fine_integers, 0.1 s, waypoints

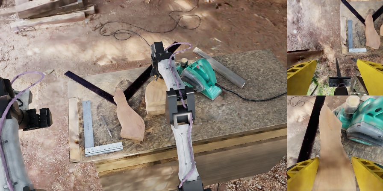R 579 -286 109, 43 -30 -85, -56 -83 1, 74. L 279 271 298, 45 -3 -89, 0 -100 3, 94. Camera -249 -9 1003, 62 -12 -77, -20 -98 0
57854,-28590,10877,27416,-8346,7759,7384,27920,27069,29825,30299,157,7141,9428

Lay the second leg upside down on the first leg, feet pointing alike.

56956,-27109,11585,28766,-9082,8004,3280,29655,24317,28490,28965,605,6663,9440
